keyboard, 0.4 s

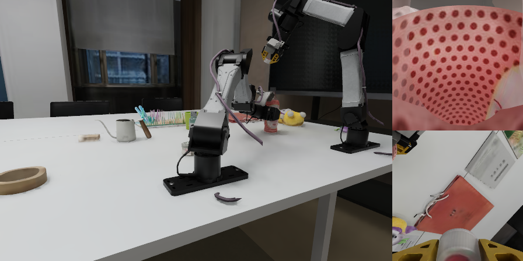R 337 -123 1028, -35 84 42, -82 -49 30, 28. L 364 132 1002, 86 24 46, 47 -1 -88, 62. Camera 219, 0 21 98, 100 0 0

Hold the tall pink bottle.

R> a9 r38 w12 i6 j5 x10 L> a6 r19 w10 i2 j2 x10
